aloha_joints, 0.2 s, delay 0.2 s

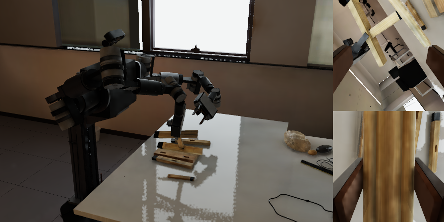R joints 26 75 -26 -88 -33 -55 42, 449 -154 204, -20 51 -84, -8 85 53, 35. L joints 9 56 7 -87 17 -42 35, 482 102 201, -12 -95 -28, 58 16 -80, 62. Camera 948 -1676 910, -32 88 -34, 94 34 0
[0.157, 0.981, 0.129, -1.517, 0.299, -0.727, 0.605, 0.84, 0.460, 1.305, -0.451, -1.536, -0.579, -0.956, 0.736, 0.47]

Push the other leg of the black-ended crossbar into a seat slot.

[0.297, 1.010, 0.111, -1.353, 0.005, -0.930, 0.439, 0.81, 0.059, 1.077, -0.172, -1.510, -0.419, -0.850, 0.301, 0.00]
